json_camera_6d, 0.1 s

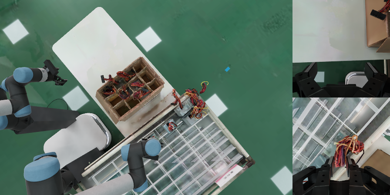R 35 274 1190, 1 13 99, -98 -21 3, 22. L -536 -143 1217, 27 -11 96, 62 78 -8, 85. Camera 1469, 0 -11 -99
{"right": {"position": [0.035, 0.274, 1.190], "rotation": [-0.213, 0.969, -0.121, -0.977, -0.211, 0.033], "gripper": 0.022}, "left": {"position": [-0.536, -0.143, 1.217], "rotation": [0.740, -0.612, -0.279, 0.618, 0.783, -0.078], "gripper": 0.085}}

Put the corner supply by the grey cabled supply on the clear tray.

{"right": {"position": [0.016, 0.248, 1.151], "rotation": [-0.109, 0.986, -0.122, -0.994, -0.107, 0.023], "gripper": 0.022}, "left": {"position": [-0.536, -0.143, 1.217], "rotation": [0.740, -0.612, -0.279, 0.618, 0.783, -0.077], "gripper": 0.085}}
